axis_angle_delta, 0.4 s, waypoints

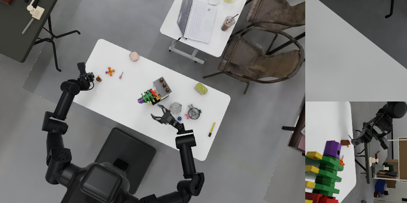R 479 -64 213, 16 94 -29, 99 -17 0, 68. L 512 520 51, 41 31 -86, 57 -82 -3, 10. Camera 423 -72 1383, 9 4 -100, 45 -89 0

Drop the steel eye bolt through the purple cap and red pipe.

right position: 0.0 0.0 0.0; gripper: 6.8
left position: -0.7 -11.7 11.3; rotation: 0.86 -0.51 -0.11 25.5; gripper: 0.0
